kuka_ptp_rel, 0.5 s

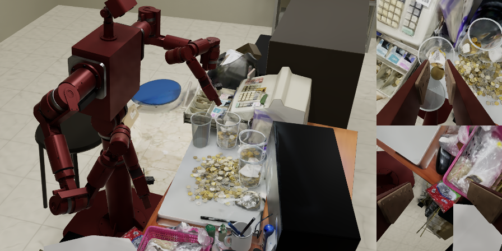R joints 136 -57 -90 -116 46 138 -18, 330 -414 152, 23 1 -97, 62 -78 14, 74. L joints -2 93 -8 -100 -64 118 -125, 426 169 247, 43 26 -86, 50 -87 -1, 18. Camera 880 -1475 1280, -28 78 -56, 94 34 0

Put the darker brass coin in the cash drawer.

L: PTP_REL {A1 9.78, A2 -5.48, A3 -9.55, A4 -4.25, A5 0.15, A6 2.76, A7 10.69}
L: GRIP(14.2)
